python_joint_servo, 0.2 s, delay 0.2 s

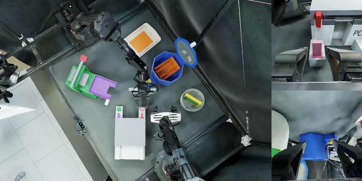R joints -15 -17 55 -36 22 -134, 133 -172 99, 35 45 -82, -84 53 -8, 64. L joints 20 38 9 -101 48 134, 36 -110 56, -52 -77 -36, -83 56 -1, 36. Camera -63 -163 1283, 10 12 -99, 83 -56 1
right.servo_j([-0.264, -0.303, 0.968, -0.628, 0.384, -2.341])
right.gripper.move(0.064)
left.servo_j([0.348, 0.659, 0.157, -1.763, 0.846, 2.339])
left.gripper.move(0.036)

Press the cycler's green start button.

right.gripper.move(0.065)
left.servo_j([0.360, 0.605, 0.184, -1.728, 0.852, 2.297])
